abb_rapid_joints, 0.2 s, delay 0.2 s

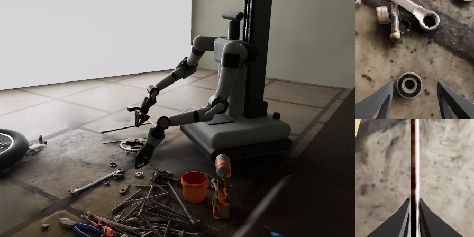R joints -2 56 -18 -85 43 33 -11, 412 -416 56, 45 7 -89, 15 -99 -1, 11. L joints -7 1 -8 -76 -19 49 -27, 554 113 58, 44 -24 -87, -46 -89 2, 52. Camera 962 1672 887, -35 -87 -34, -93 37 0
T_ROB_R: MoveAbsJ [-2.1,55.9,-17.5,-85.3,43.0,33.0,-10.7], vmax, fine, tool0;
T_ROB_R: g_MoveTo 10.5;
T_ROB_L: MoveAbsJ [-7.0,1.4,-7.8,-76.0,-18.7,48.5,-27.4], vmax, fine, tool0;
T_ROB_L: g_MoveTo 52.1;

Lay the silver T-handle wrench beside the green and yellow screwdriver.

T_ROB_R: MoveAbsJ [-3.4,48.7,-17.4,-75.8,35.4,28.6,-13.7], vmax, fine, tool0;
T_ROB_R: g_MoveTo 0.0;
T_ROB_L: MoveAbsJ [-7.1,0.9,-7.0,-73.3,-19.3,45.8,-26.7], vmax, fine, tool0;
T_ROB_L: g_MoveTo 55.7;
